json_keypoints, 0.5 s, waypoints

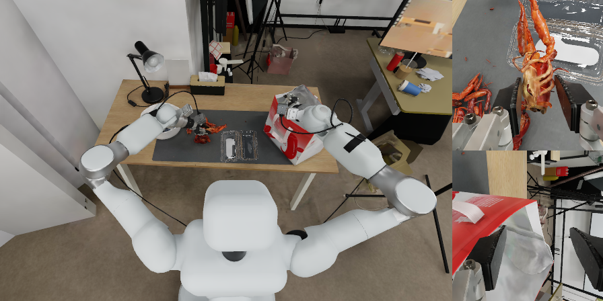R 646 -247 371, 84 13 -53, 54 -2 84, 59. L 640 106 168, 31 -57 -76, -93 -33 -13, 30. Camera -148 37 1151, 56 -2 -83, 0 -100 2
{"right": {"points": [545.8, -262.3, 434.9, 625.2, -246.2, 337.9, 667.7, -248.0, 404.9]}, "left": {"points": [602.2, 175.1, 258.6, 616.4, 97.9, 164.5, 662.9, 114.4, 171.1]}}

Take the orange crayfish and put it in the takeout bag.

{"right": {"points": [495.2, -189.7, 322.1, 583.0, -140.9, 245.1, 603.6, -124.5, 320.7]}, "left": {"points": [580.7, 42.7, 319.6, 620.5, -33.7, 235.4, 636.9, -22.3, 235.3]}}
